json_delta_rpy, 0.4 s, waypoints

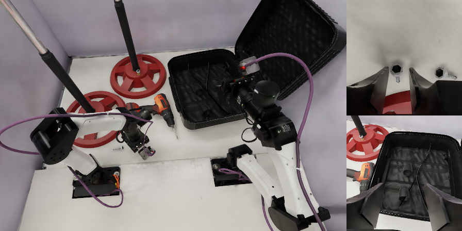R 212 -244 331, 94 27 -20, 28 -96 0, 67. L 160 148 14, -7 -3 -100, -63 78 2, 33. Camera -200 -33 870, 49 -2 -87, -7 -100 -2

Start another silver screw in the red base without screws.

{"right": {"position": {"x": 0.1, "y": 0.0, "z": 0.0}, "grip": 0.72}, "left": {"position": {"x": 1.4, "y": -2.1, "z": 2.3}, "rotation": {"roll": -0.2, "pitch": -0.7, "yaw": 0.1}, "grip": 0.00}}
